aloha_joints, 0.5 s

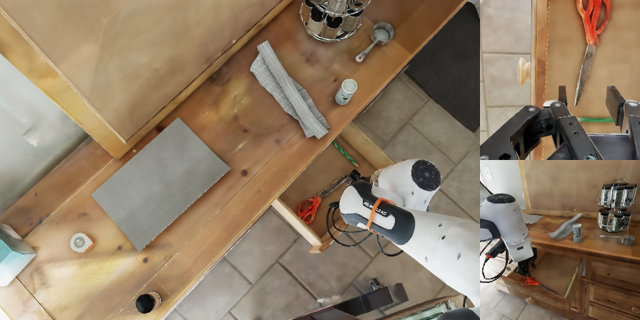R joints -20 13 6 -148 23 162 24, 441 -105 -60, 10 14 -99, 86 49 16, 42. Camera 356 275 1160, 23 -8 -97, -31 -95 0
[-0.358, 0.222, 0.104, -2.580, 0.400, 2.830, 0.414, 0.47]

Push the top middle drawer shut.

[-0.796, 0.312, 0.122, -2.559, 1.041, 2.608, -0.541, 0.48]
